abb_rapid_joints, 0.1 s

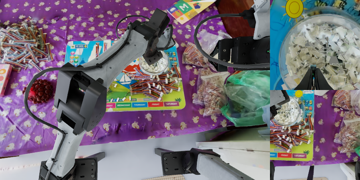R joints -13 78 99 -84 -7 -12, 278 -274 301, 46 2 -89, 1 -100 -1, 98. L joints -38 136 121 -50 1 27, 444 -119 67, 32 -27 -91, -88 -45 -17, 6. Camera 91 -6 612, 33 -5 -94, -6 -100 3
T_ROB_R: MoveAbsJ [-13.1,78.0,99.1,-84.2,-7.0,-12.1], vmax, fine, tool0;
T_ROB_R: g_MoveTo 98.2;
T_ROB_L: MoveAbsJ [-37.9,136.3,120.9,-50.0,0.9,26.7], vmax, fine, tool0;
T_ROB_L: g_MoveTo 5.6;

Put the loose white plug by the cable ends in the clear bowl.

T_ROB_L: MoveAbsJ [-37.6,136.2,119.4,-46.8,-0.1,25.7], vmax, fine, tool0;
T_ROB_L: g_MoveTo 1.6;
